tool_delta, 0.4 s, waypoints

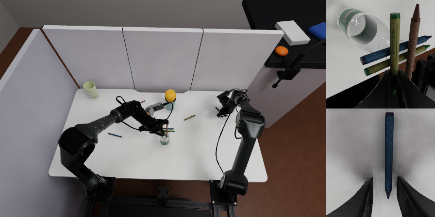R 396 988 554, -5 100 6, 82 1 57, 25. L -3 809 348, 56 81 -17, 82 -57 -3, 7. Camera 1005, 1 86 52, 100 -1 0

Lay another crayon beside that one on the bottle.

R500500503500500500501 L500504498499499501493
